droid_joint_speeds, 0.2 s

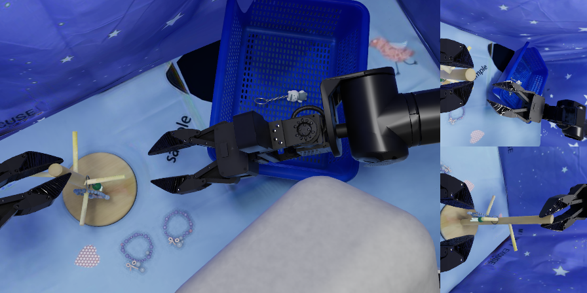R joints -37 -57 77 -126 -43 8 2, 325 59 178, 31 88 -36, 94 -33 0, 40. L joints 39 91 24 -122 53 9 -46, 363 180 267, 10 -80 -59, -99 -11 -2, 19. Camera 158 26 1012, 18 -9 -98, -44 -90 0

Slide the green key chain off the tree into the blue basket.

[0.14, 0.14, 0.00, 0.22, 0.18, -0.28, 0.03, 0.56, 0.00, 0.00, 0.00, 0.00, 0.00, 0.00, 0.00, 1.00]
